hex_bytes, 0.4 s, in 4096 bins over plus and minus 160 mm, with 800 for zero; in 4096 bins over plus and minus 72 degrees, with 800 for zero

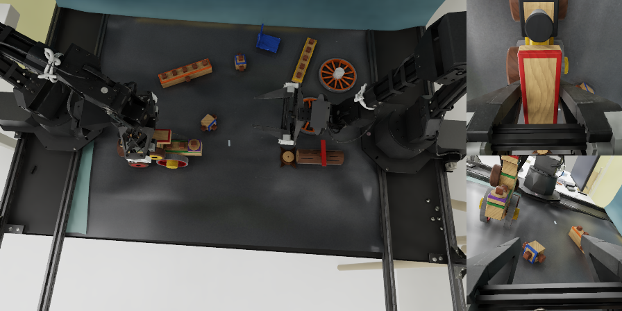R 68 673 305, -100 0 6, 6 -39 92, 63. L -186 661 230, 3 100 1, 2 -1 100, 31. Camera 811, 1 96 27, 100 -1 0

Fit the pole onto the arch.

8008008008008008000907FC7F280D8047FA803566
